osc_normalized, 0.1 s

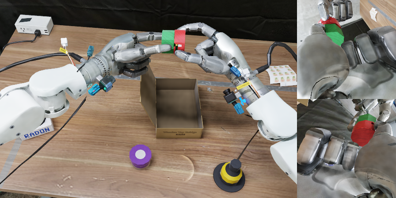R 553 26 366, 0 100 -2, -100 0 -9, 52, tips -47 -135 234, -45 -200 235, -13 -144 130, 6 -146 130, 25 -150 123. L 550 56 364, 0 -100 4, 88 -2 -47, 48, tips -40 135 237, -40 193 237, -12 143 138, 9 144 134, 28 149 125. Camera 25 52 849, 60 6 -80, 9 -100 0

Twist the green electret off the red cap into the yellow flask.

[0.000, 0.000, 0.000, 0.000, 0.000, 0.000, 0.79, 0.000, 0.000, 0.000, 0.000, 0.000, 0.000, 0.000, 0.000, 0.000, 0.000, 0.000, 0.000, 0.000, 0.000, 0.000, 0.000, 0.018, 0.000, 0.002, -0.021, -0.001, 1.00, 0.000, 0.000, 0.000, 0.000, 0.000, 0.000, 0.000, 0.000, 0.000, 0.000, 0.000, 0.000, 0.000, 0.000, 0.000]
